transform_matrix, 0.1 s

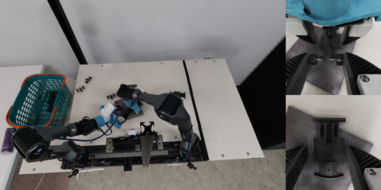R 269 -7 164, 17 -13 -98, -76 -64 -5, 63. L 217 53 207, 55 -65 -53, -76 -65 1, 50. Camera -172 -49 1061, 50 -2 -86, -5 -100 -1
right matrix: 0.624 -0.764 0.167 0.269 -0.754 -0.644 -0.129 -0.007 0.207 -0.045 -0.977 0.164; gripper: 0.063
left matrix: 0.350 -0.761 0.546 0.217 -0.402 -0.648 -0.647 0.053 0.846 0.007 -0.533 0.207; gripper: 0.050

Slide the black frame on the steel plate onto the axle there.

right matrix: 0.625 -0.763 0.165 0.269 -0.753 -0.645 -0.130 -0.007 0.206 -0.043 -0.978 0.164; gripper: 0.038
left matrix: 0.344 -0.761 0.550 0.224 -0.395 -0.649 -0.650 0.048 0.852 0.006 -0.523 0.206; gripper: 0.039
